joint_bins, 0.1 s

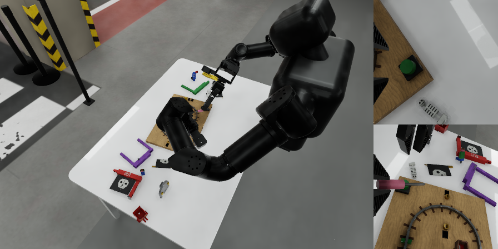R joints -32 -51 46 -109 -110 50 -20, 380 -16 198, 19 73 -66, 37 -67 -64, 12. L joints -44 45 -51 -95 -68 -78 -47, 372 152 134, 6 -23 -97, 49 86 -17, 31. Camera 49 745 1082, 31 -55 -78, -87 -50 0

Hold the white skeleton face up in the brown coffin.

128 128 128 128 128 128 128 0 121 130 115 122 120 130 130 82
